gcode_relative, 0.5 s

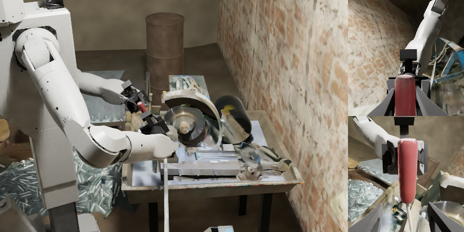R 388 -197 334, 7 100 2, 91 -7 41, 54. L 373 -144 384, -17 -94 29, -91 4 -42, 24. Camera -171 -1661 1260, 36 79 -50, 91 -42 0

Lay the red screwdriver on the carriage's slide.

T1 G91 G1 X3.3 Y29.4 Z6.9 A0.0 B0.0 C0.0 S54.7
T2 G91 G1 X-0.4 Y-1.3 Z0.4 A-0.1 B0.4 C0.1 S12.2
